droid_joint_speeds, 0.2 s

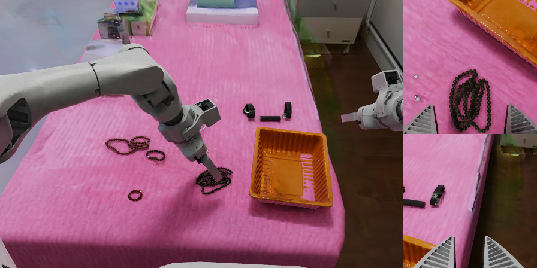R joints 26 -74 -75 -96 97 -45 -16, 712 -358 153, 70 12 -71, 17 -98 1, 35. L joints -47 39 101 -92 -89 61 -7, 581 45 82, 21 -31 -92, -83 -56 0, 90. Camera -57 21 805, 72 5 -69, 5 -100 -2

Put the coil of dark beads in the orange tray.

[-0.01, -0.01, 0.01, -0.01, -0.01, 0.01, 0.00, 0.69, 0.04, -0.04, 0.02, 0.03, 0.01, -0.05, 0.02, 0.24]
